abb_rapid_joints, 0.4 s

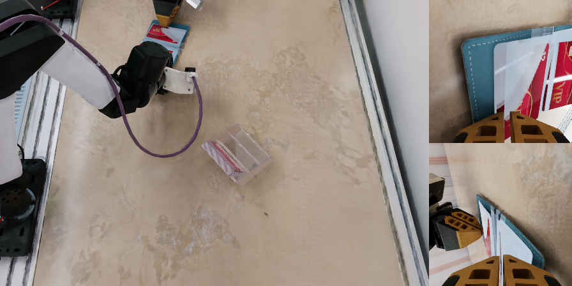R joints 40 114 42 39 -30 74, 285 45 34, 24 84 -48, -16 -45 -88, 0. L joints -3 113 62 -51 41 17, 276 179 19, -20 -65 -74, -22 -70 68, 0. Camera 382 -537 753, 2 44 -90, 100 -3 1
T_ROB_R: MoveAbsJ [40.3,113.9,42.0,38.6,-29.8,73.7], vmax, fine, tool0;
T_ROB_R: g_MoveTo 0.1;
T_ROB_L: MoveAbsJ [-3.2,113.4,62.3,-50.8,41.4,17.4], vmax, fine, tool0;
T_ROB_L: g_MoveTo 0.0;

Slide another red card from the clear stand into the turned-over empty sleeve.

T_ROB_R: MoveAbsJ [40.4,111.3,43.4,36.7,-28.6,73.2], vmax, fine, tool0;
T_ROB_R: g_MoveTo 0.0;
T_ROB_L: MoveAbsJ [-3.1,113.5,62.3,-51.1,40.8,17.8], vmax, fine, tool0;
